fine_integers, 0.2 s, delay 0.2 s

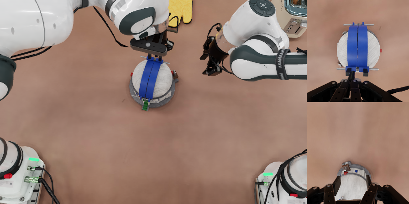R 374 -188 234, 5 25 -97, -99 -15 -9, 60. L 415 -5 238, 0 -3 -100, 23 97 -3, 1. Camera -143 -27 1090, 38 3 -92, 6 -100 0
37424,-18805,23415,-22162,18916,1849,5953,41543,-521,23762,3682,31152,-457,135

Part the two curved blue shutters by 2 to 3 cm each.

37167,-21908,23450,-22974,18727,1318,5984,41981,472,22938,3693,31259,-29,121
